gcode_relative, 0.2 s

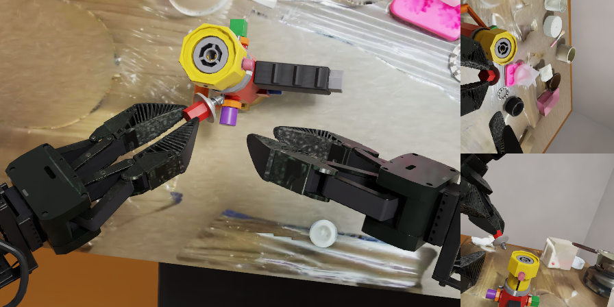R 215 -67 228, 37 90 -21, 23 -31 -92, 46. L 235 14 210, 54 -69 -48, -63 -71 32, 16. Camera 146 -210 901, 8 25 -96, 2 -97 -25

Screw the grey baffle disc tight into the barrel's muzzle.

T1 G91 G1 X6.7 Y-3.5 Z0.9 A-3.4 B-5.8 C4.3 S46.5
T2 G91 G1 X6.4 Y-1.3 Z7.7 A6.2 B4.3 C0.8 S0.0
